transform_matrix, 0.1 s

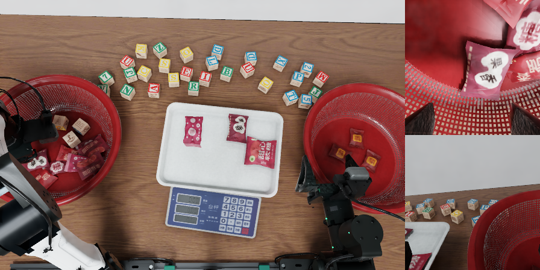R 240 -237 186, 100 6 -7, 5 -100 -9, 100. L 295 481 82, 0 12 -99, -89 -44 -6, 60. Camera 27 70 913, 35 -4 -94, -1 -100 4
right matrix: 0.077 0.049 0.996 0.240 -0.083 -0.995 0.056 -0.237 0.994 -0.087 -0.073 0.186; gripper: 0.100
left matrix: 0.446 -0.895 0.004 0.295 -0.888 -0.443 0.122 0.481 -0.107 -0.058 -0.993 0.082; gripper: 0.060

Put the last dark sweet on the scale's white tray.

right matrix: 0.076 0.049 0.996 0.240 -0.084 -0.995 0.056 -0.237 0.994 -0.088 -0.071 0.186
left matrix: 0.293 -0.953 -0.075 0.272 -0.934 -0.302 0.190 0.495 -0.204 0.014 -0.979 0.036; gripper: 0.061
